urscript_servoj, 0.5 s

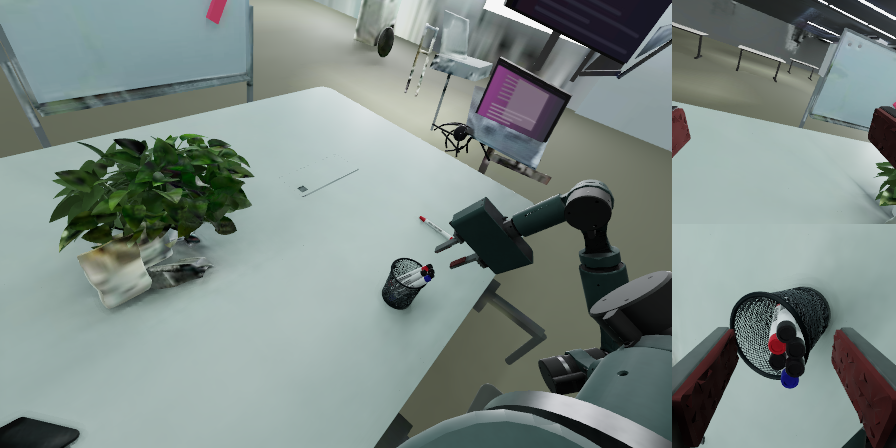R joints 119 -52 109 119 57 -109 -107, 421 -580 167, 42 23 -88, -77 -42 -48, 42. L joints -95 -96 116 -157 30 56 -24, 593 426 356, 100 1 3, 0 -95 32, 86. Base. Head -37 49. Camera 247 -32 662, 51 -52 -69, -57 -80 18
servoj([2.0715, -0.9151, 1.9059, 2.0821, 0.9909, -1.8975, -1.8650]) # right
rq_move(131) # right
servoj([-1.6569, -1.6687, 2.0160, -2.7383, 0.5168, 0.9720, -0.4250]) # left
rq_move(0) # left
set_base([0.000, 0.000, 0.0000])
set_head([-0.6487, 0.8507])

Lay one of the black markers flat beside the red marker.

servoj([2.0499, -0.9526, 1.8851, 2.0820, 0.9444, -1.8690, -1.8825]) # right
rq_move(154) # right
